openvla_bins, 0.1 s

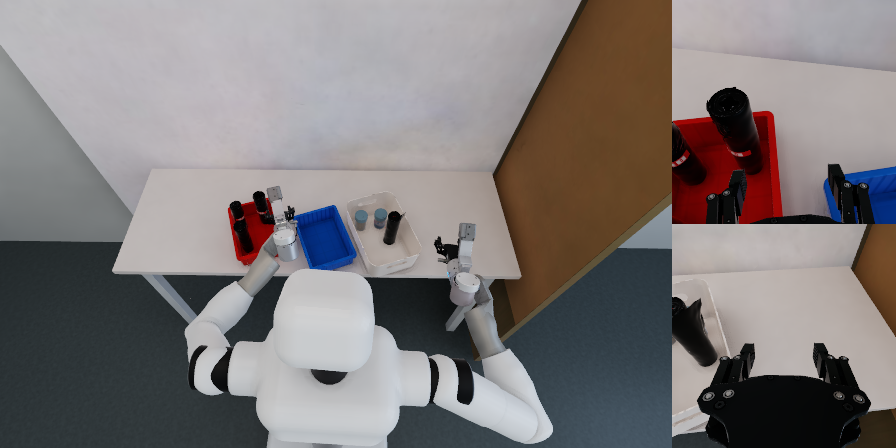R 365 55 1207, 11 -46 88, 99 10 -7, 57. L -200 -46 1312, -22 -41 88, 97 -21 14, 67. Camera 1236, 0 -56 -83

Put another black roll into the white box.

128 128 128 128 128 128 203 118 127 129 128 125 122 239
